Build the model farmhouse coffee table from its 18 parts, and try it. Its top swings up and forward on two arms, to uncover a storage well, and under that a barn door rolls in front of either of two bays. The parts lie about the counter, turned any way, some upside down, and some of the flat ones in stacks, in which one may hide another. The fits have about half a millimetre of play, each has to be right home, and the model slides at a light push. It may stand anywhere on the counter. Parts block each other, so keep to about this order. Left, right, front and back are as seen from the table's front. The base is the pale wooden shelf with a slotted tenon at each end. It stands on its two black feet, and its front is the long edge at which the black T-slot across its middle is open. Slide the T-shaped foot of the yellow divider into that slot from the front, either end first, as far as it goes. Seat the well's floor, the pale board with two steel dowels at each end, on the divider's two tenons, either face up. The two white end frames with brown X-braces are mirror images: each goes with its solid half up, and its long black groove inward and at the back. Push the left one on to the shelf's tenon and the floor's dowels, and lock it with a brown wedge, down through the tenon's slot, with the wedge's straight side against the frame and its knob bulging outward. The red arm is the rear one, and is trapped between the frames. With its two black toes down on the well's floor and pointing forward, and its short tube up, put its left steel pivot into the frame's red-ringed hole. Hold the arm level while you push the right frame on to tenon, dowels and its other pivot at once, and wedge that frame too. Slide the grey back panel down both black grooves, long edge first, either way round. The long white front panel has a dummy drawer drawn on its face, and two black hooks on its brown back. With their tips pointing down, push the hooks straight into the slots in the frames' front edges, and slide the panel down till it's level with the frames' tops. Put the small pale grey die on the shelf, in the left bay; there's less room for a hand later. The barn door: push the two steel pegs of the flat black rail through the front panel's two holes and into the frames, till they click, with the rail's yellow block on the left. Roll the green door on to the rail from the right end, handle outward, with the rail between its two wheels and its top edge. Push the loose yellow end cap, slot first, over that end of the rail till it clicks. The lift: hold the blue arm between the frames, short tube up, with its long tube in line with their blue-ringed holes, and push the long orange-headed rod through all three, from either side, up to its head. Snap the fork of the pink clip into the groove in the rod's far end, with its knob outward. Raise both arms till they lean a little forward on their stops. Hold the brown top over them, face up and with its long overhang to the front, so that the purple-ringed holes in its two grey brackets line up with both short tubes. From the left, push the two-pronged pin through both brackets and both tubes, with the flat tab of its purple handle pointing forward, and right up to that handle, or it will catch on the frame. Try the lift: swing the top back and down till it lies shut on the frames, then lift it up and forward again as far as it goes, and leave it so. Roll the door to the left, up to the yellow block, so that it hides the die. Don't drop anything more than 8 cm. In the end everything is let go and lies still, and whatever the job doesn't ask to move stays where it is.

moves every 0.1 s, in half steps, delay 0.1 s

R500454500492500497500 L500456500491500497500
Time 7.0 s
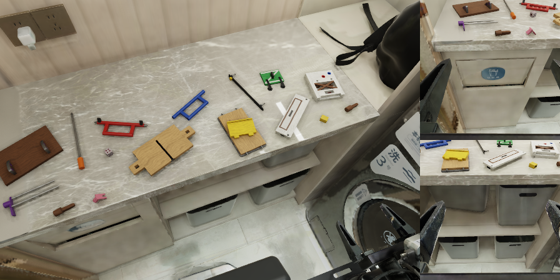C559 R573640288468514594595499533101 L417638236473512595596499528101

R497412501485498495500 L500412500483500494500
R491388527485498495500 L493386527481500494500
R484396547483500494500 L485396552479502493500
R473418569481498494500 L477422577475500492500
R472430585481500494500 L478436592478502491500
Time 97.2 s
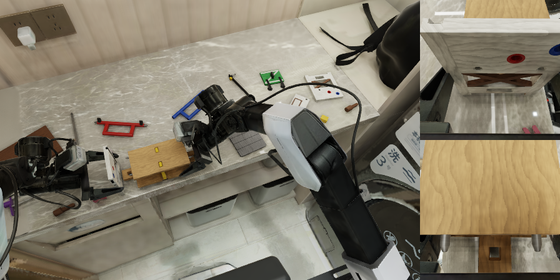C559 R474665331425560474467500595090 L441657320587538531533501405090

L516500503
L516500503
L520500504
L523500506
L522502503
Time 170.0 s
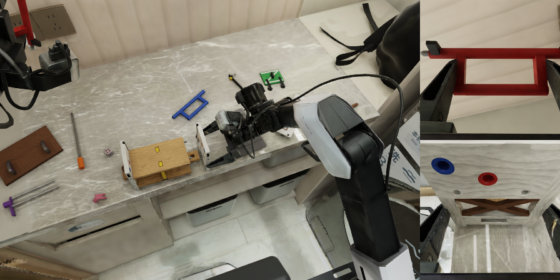C559 R491660335412538473470500596090 L425560340493504600462592494087

L524504485490502537490
L526522492486502535490
L534542499482504534490
L537556504479504533490
L542568507474504527490
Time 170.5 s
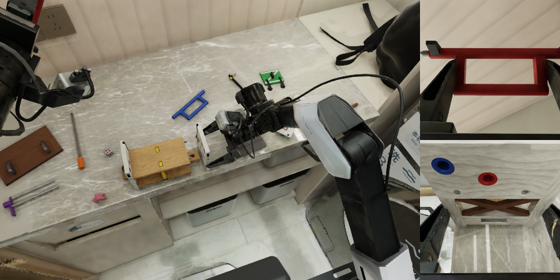C559 R491660335412538473470500596090 L432564337492512599435575486087

L542572507475504525490
L534560507481504519490
L532562506480506515490
L534568505477506518490
L535570503477504518490
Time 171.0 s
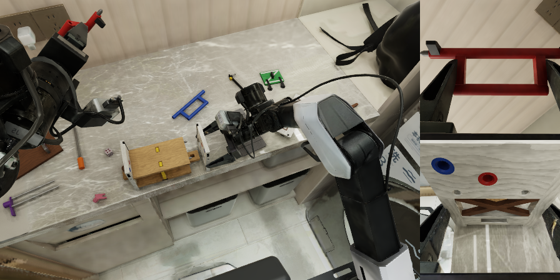C559 R491660335412538473470500596090 L441577338492527596423560477087

L537574502477504518490
L538578500475506517490
L539578498476506515490
L537578497478506516490
L536578493477506518490
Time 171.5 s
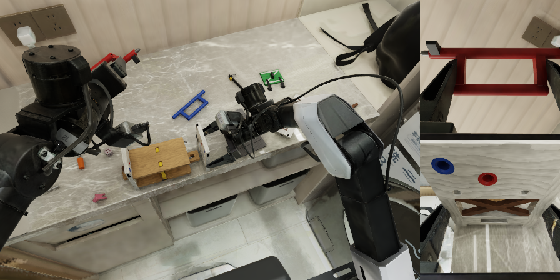C559 R491660335412538473470500596090 L450594338491542590415544471087

L535578490475506517490
L535578488477508518490
L534578486477508518490
L535576484477506518490
L520548490485504512490
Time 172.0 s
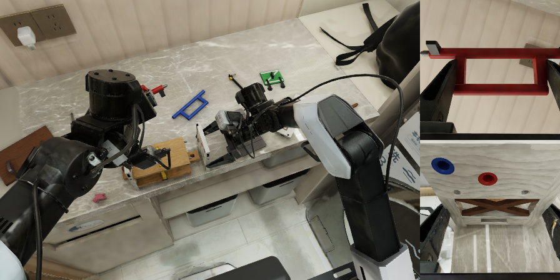C559 R491660335412538473470500596090 L458610334488556582409527468087

L521550488485506512490
L523564482482506515490
L531572476479506518490
L520550483485504514490
L516548484485506512490
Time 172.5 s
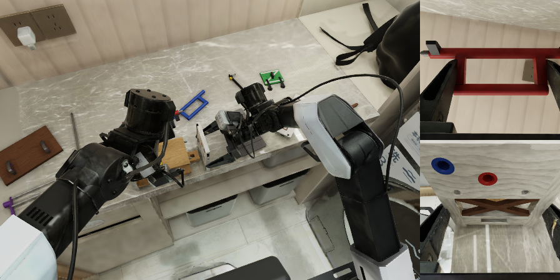C559 R491660335412538473470500596090 L465623331485564575406513470087

L512546483485506512490
L514544482485504512490
L513538485488504511490
L511536487491504510490
L504528493494502506490
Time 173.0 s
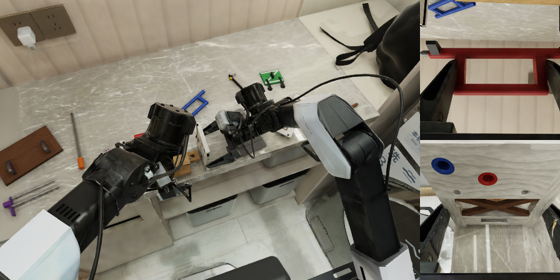C559 R491660335412538473470500596090 L468631327482569570404503472087

L501526496496502505490
L501522498
L499522496
L499518497497500503490
L499518497
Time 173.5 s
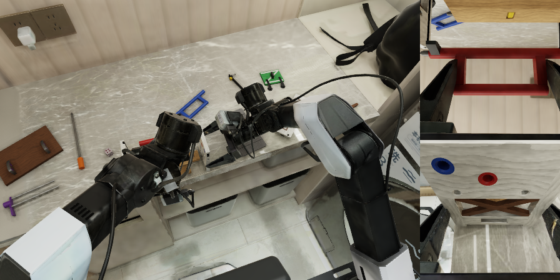C559 R491660335412538473470500596090 L469635327481569569404501473087

L499514497
L499510497
L496508499
L497506501
L498506499
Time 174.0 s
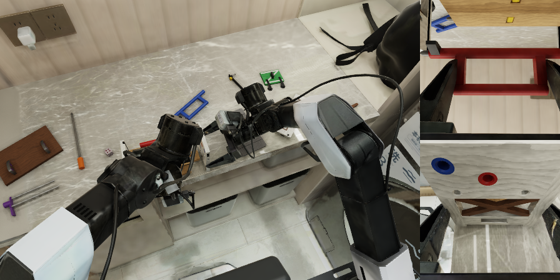C559 R491660335412538473470500596090 L469636326481569569404500473087

L496506499
L496504499
L496506499
L496506501
L497506501
L496506499
L496506499
L496506499
L497506501
R496500499 L496506501
R494500500501498498490 L496506499
R491500497 L496504499
R487502496 L496506499
R484500492 L496506499
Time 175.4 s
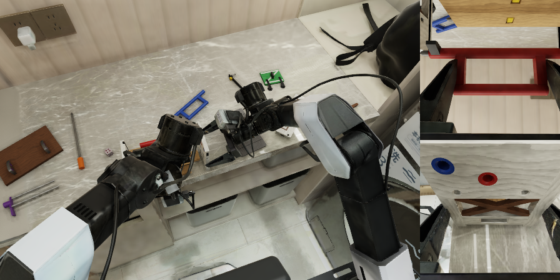C559 R491660336412539473471500596090 L469636326481569569404500473087

R482502492 L496506501
R486502491 L497506501
R492502493 L497506501
R495500496 L496506499
R495500496 L496504499
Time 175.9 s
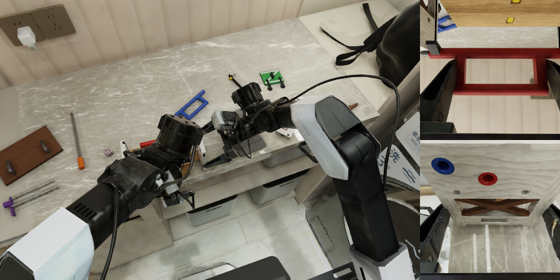C559 R489660335412539473471500596090 L469636326481569569404500473087

R495500496 L496504499
R496502494 L496506499
R495502496 L496506499
R495502496 L498506499
R496502494 L497506501
R496502494 L496506499
R495500496 L496504499
R495500496 L496504499
R496502494 L496506499
R501500498 L496506499
R506496502 L497506501
R508496503499500502490 L497506501
R511496504 L496506499
R513496504 L496504499
R509496503 L496506499
R504498501 L496506499
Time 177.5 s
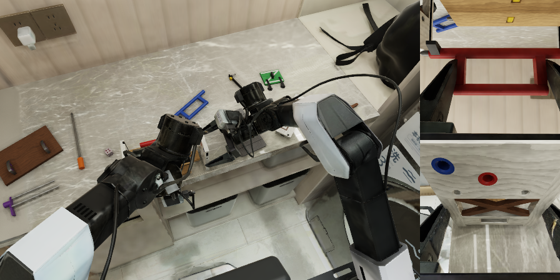C559 R491660336412539473471500596090 L469636326481569569404500473087

L496506499
L496506499
L496506499
L497506501
L498506499
L496504499
L496504499
L496504499
L496504499
L496504501
L497504501
L497504501
L498504499
L496502499
L496502499
R501500498 L497504501
R501500496 L497504501
L496504499
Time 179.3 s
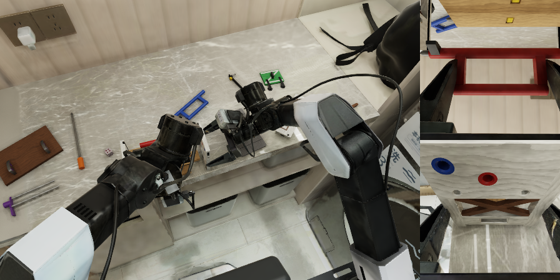C559 R491660336412539473471501596090 L469636326481569569404500473087

L496502499
L497502501
L497504501
L497504501
L496502499
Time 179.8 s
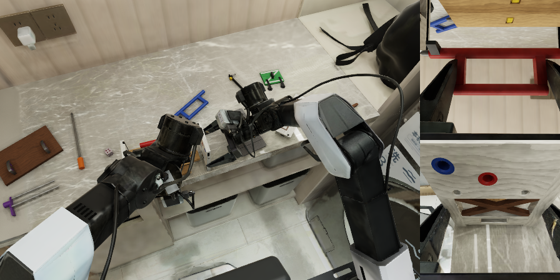C559 R492660336412539473471501596090 L469636326480570569404500473087

L496502499
L496504501
L497504501
L497504501
L498504499
L496504499
L496502499
R494500498 L497502501
R489502496 L497504501
R491502495 L497504501
R489502494 L496502501
R489502494 L496502499
R487502494 L498502499
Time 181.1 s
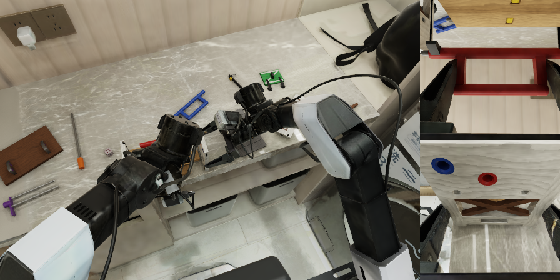C559 R490660335412539473471500596090 L469636326480570569404500473087

R485502493498498499490 L497504501
R491502495 L497504501
R494500498
L496502499
L496502501
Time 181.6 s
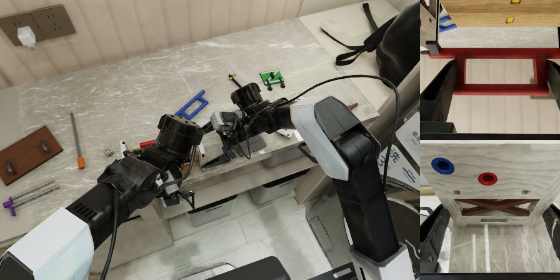C559 R488660335412539473471499596090 L469636326480569569404500473087

L498502499
L498504499
L496504499
L498504499
L497502501
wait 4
L498510499496500499490
L498518499495498496490
L496524501
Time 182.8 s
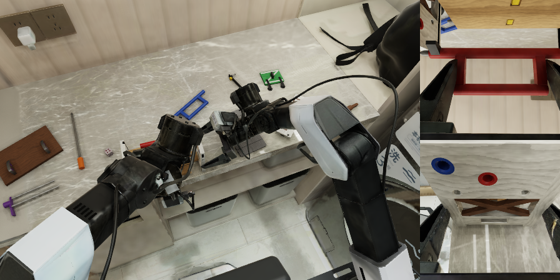C559 R488660335412539473470500596090 L469637326481571568404500473087

L496526501497500501490
L496522501
L497518501
L496518501
L496516499
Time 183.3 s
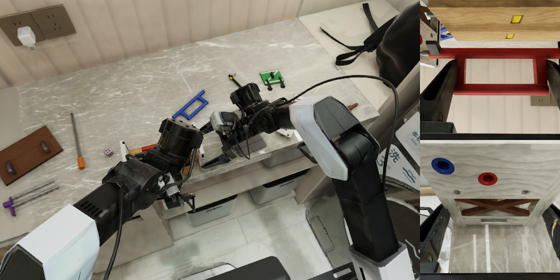C559 R488660335412539473470500595090 L469642326481571568404500473087

L496518499
L497518501
L497512501
L498506499
L498502499
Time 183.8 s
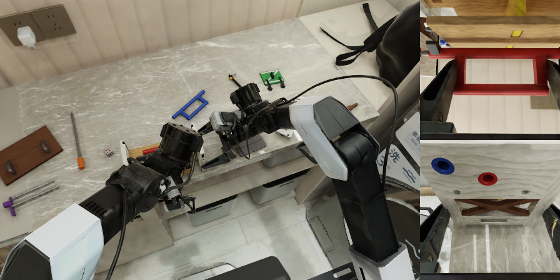C559 R488660335412539473470500595090 L469644326481571568404500473087

L497502501
L497504501
L496504499
L496502499
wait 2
L497502501
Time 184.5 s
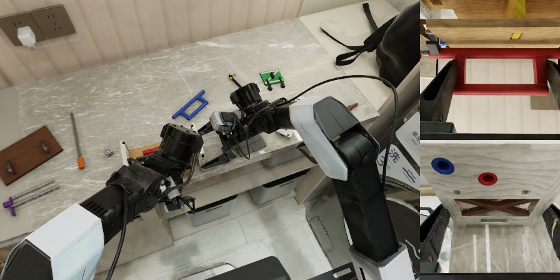C559 R488660335412539473470500595090 L468645326481571567404500473087

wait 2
L494500498
L491496497
L488498498
L486496498
L486496498
L487498496
L491500497
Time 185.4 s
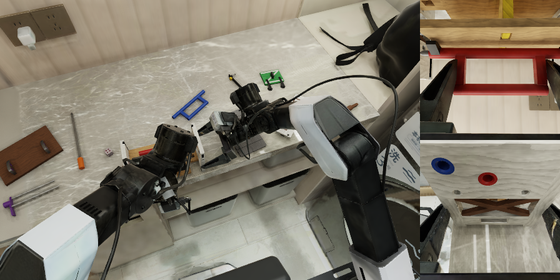C559 R488660335412539473470500595090 L466645325481572567404499473087

L496498499
hold
hold
L497498501501498498490
L497496501501496496490
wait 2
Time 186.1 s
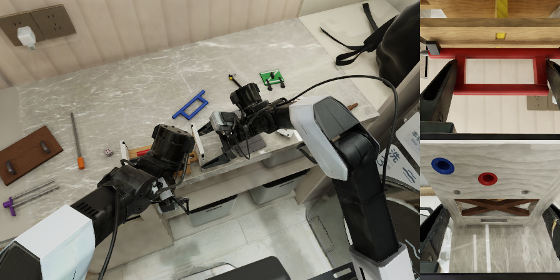C559 R488660335412539473470500595090 L465645325481572567404500472087

hold
hold
R494502498
R491502497
R485502493
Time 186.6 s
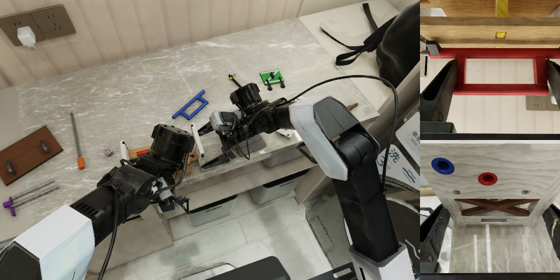C559 R487660335412539473471501596090 L465645325481572567404501471087

R484502492
R484500492
R483500494
R489500496
R489500496
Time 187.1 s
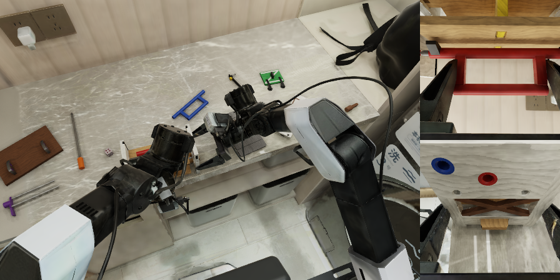C559 R484660333412539473470500596090 L465645325481572567404501471087

R485500495
R487500496
R487500494
R485500493
R487500494
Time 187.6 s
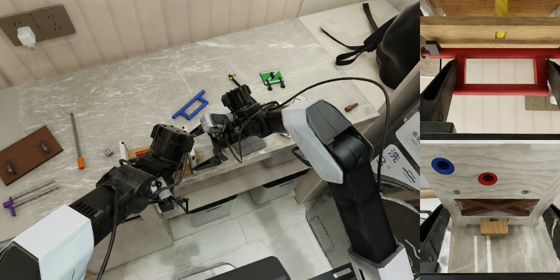C559 R482660333412539473471501596090 L464645325480572567404500471087

R491500495
R494500498
R494500498
R497500497
hold
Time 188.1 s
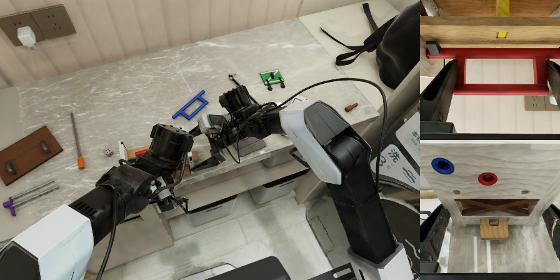C559 R481660333412539473470501596090 L464645325480572566404500471087

hold
R495502496
R491502495
R494502494
R496500494
R497500495
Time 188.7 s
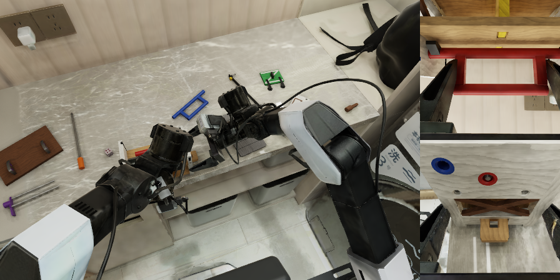C559 R480660333412539473471500596090 L464645325480572567404500471087

R496502494
R496502494
R497500495
R496500494
R496502494
R496502494
R496500494
R496500494
R496500494
R496500494
R500498500500500500514 L497504501499500502514
R504496506504500501512 L493508502499500504513
R504498506502500501510 L493508502499498504511
R508500509 L487510496496498505500
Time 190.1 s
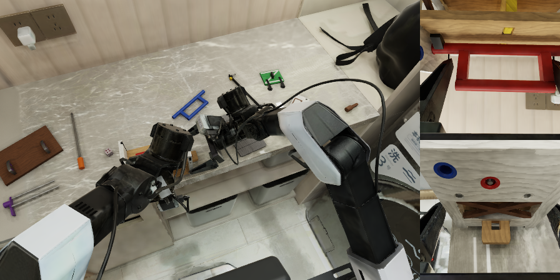C559 R480660332412539473470500595100 L465644326481571568404502471099

R506500508 L487510496496498505500
R506502506 L487510496496498505500
R530490512 L494492475494498504500
R551478519 L500472456494498504500
R556480527509510492500 L505462453496494499500
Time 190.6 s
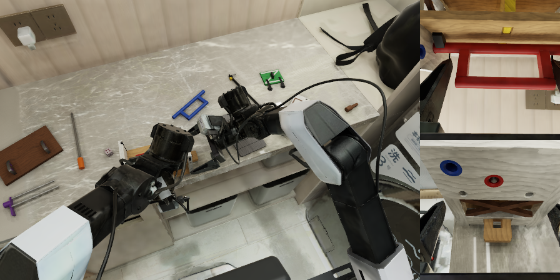C559 R483659332412539471469500595100 L466642323481572567404502471099

R548486526521516486500 L505464460496492492500
R551492519525516481460 L499484472491484482500
R554496520526514477460 L497498478487478475500
R567496526525514475460 L499506483487478475500
R577496529525514475463 L501508484489478477500
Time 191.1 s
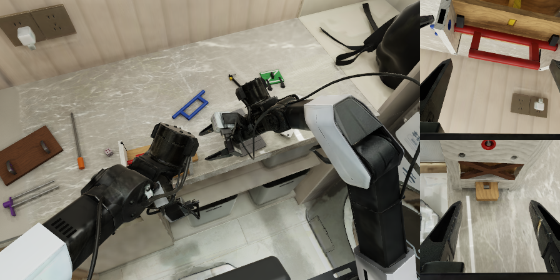C559 R495657338418557492478483596055 L470635316489578562411521459099

R580498531523514476476 L502512486488478479500
R581498529518512477491 L502516488488480479500
R566500522513510481500 L499516491492486487500
R566500524513508481500 L497518491491486489500
R573502526513506479500 L499520489490484484500
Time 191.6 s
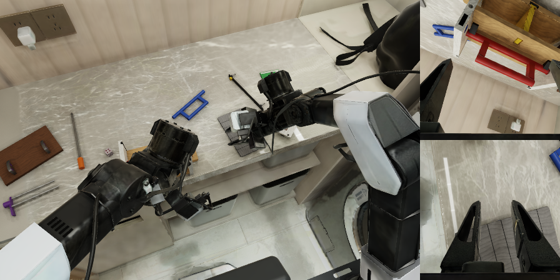C559 R511657344431572509481470593031 L474636314498582557424536445099

R575500529513508479500 L499522489490484486500
R574498531511508478500 L499522489490484486500
R577498529511506478500 L499520489490484484500
R580500531511506478500 L499520489490484484500
R581502529509506478500 L499520489490484486500
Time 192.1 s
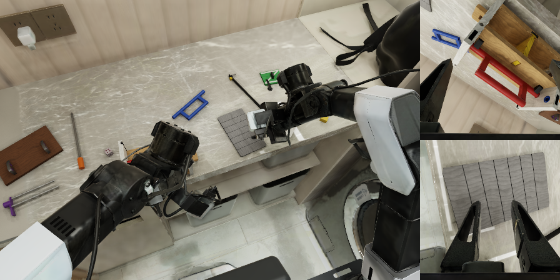C559 R528658350446582520477463590031 L478639312508585552440546435099

R581500529509506478500 L501522490490484486500
R581500529509506478500 L501524492490484484500
R581502529508506477500 L503524491490484484500
R581504529506506477500 L502522488492484485500
R581504529506504477500 L504522489492484485500
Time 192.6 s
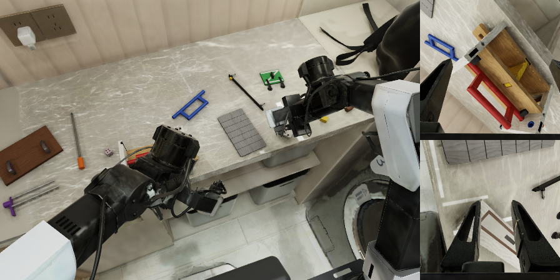C559 R546658357464589529472460587031 L483642311518585550458552426099

R582506527506504477500 L504522487490484484500
R582506525504504476500 L502522488490484486500
R582506525502504475500 L502522488490484486500
R582506527502504473500 L504520489490484484500
R582506527502502473500 L504520487490484484500
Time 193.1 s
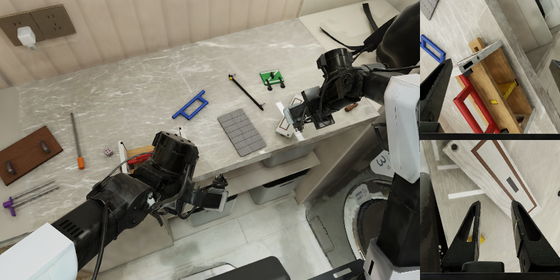C559 R564659364485593533464463586031 L487644309527583548479554419099

R579506524500502475500 L502520486490486484500
R579506522499504472500 L495516490494492494500
R580506524499502470500 L487514494495496503500
R567504520497502476500 L487512496496498505500
R568504518495504475500 L487512496496498505500
